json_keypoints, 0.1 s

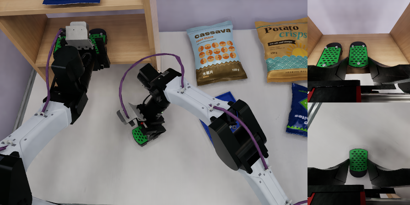R 301 97 37, -41 58 -70, 83 56 -3, 60. L 495 241 238, 99 0 -16, 0 -100 0, 65. Camera -14 -12 852, 46 9 -88, 4 -100 -8
{"right": {"points": [351.1, 28.0, 121.9, 268.4, 74.9, 38.6, 334.4, 119.4, 36.2]}, "left": {"points": [376.6, 241.6, 256.8, 495.0, 198.8, 238.0, 495.2, 283.9, 237.9]}}

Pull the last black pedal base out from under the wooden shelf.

{"right": {"points": [351.0, 28.0, 121.8, 285.2, 86.4, 38.0, 317.4, 108.1, 36.8]}, "left": {"points": [378.4, 245.0, 256.5, 496.9, 223.9, 236.7, 496.6, 267.9, 236.9]}}
